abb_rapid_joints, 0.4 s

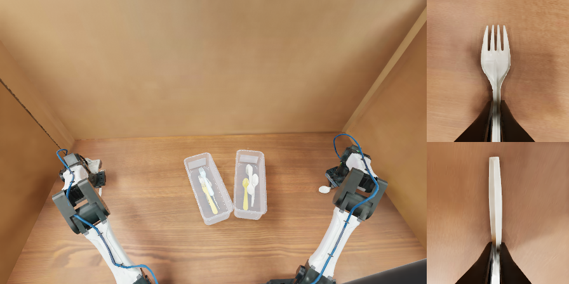R joints -35 142 116 -58 4 37, 397 -551 14, 4 -11 -99, -96 -29 -1, 7. L joints 35 143 113 -40 10 25, 461 556 15, 37 6 -93, 18 -98 0, 8. Camera -66 52 891, 66 -4 -75, -5 -100 1
T_ROB_R: MoveAbsJ [-34.9,141.7,115.7,-57.7,3.7,36.9], vmax, fine, tool0;
T_ROB_R: g_MoveTo 7.2;
T_ROB_L: MoveAbsJ [35.3,142.7,113.1,-40.4,9.7,25.1], vmax, fine, tool0;
T_ROB_L: g_MoveTo 7.6;

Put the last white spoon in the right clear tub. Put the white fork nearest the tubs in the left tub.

T_ROB_R: MoveAbsJ [-33.3,135.8,118.2,-67.5,4.1,38.7], vmax, fine, tool0;
T_ROB_R: g_MoveTo 0.0;
T_ROB_L: MoveAbsJ [35.6,131.5,105.6,-45.0,9.9,25.2], vmax, fine, tool0;
T_ROB_L: g_MoveTo 0.0;
